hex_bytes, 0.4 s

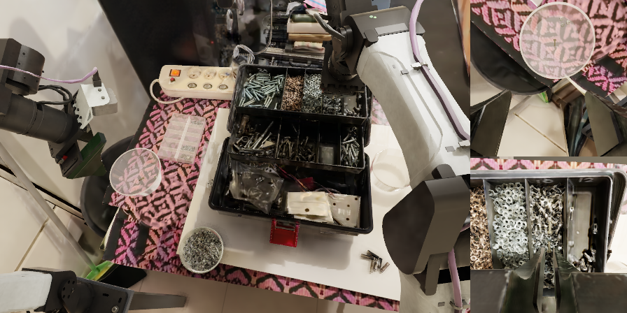R 161 494 403, 12 84 52, 98 -1 -21, 10. L -341 472 272, 37 91 20, 49 -1 -87, 86. Camera 646, -10 88 46, 99 11 0

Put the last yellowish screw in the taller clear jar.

86D8105B78208C9839E5480080080080080080000B
